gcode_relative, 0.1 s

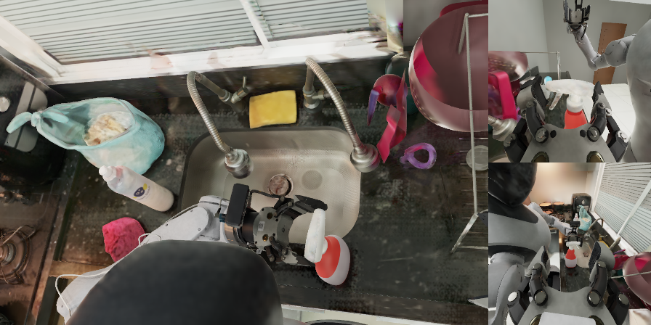R 222 -250 481, 14 99 -5, 99 -14 0, 81. L 270 -43 279, -9 -93 36, -99 10 2, 87. Camera 146 -180 978, 31 35 -88, 12 -94 -33

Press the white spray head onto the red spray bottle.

T1 G91 G1 X0.0 Y0.0 Z0.0 A0.0 B0.0 C0.0 S80.3
T2 G91 G1 X0.3 Y0.1 Z-2.0 A0.0 B0.0 C0.0 S59.7
